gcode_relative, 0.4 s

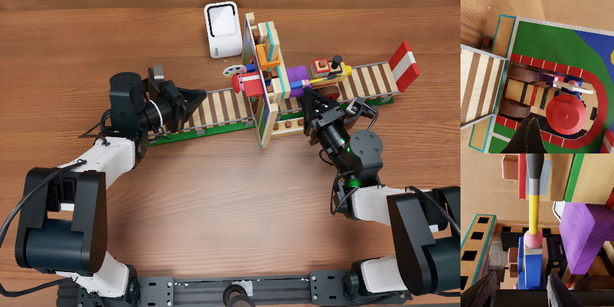R 382 -144 180, 90 43 -5, -2 -5 -100, 34. L 406 77 152, 50 -81 -31, 28 -20 94, 0. Camera 22 33 910, 31 -2 -95, -3 -100 1

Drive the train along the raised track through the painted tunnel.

T1 G91 G1 X10.9 Y5.5 Z-2.0 A0.2 B-0.9 C0.0 S34.0
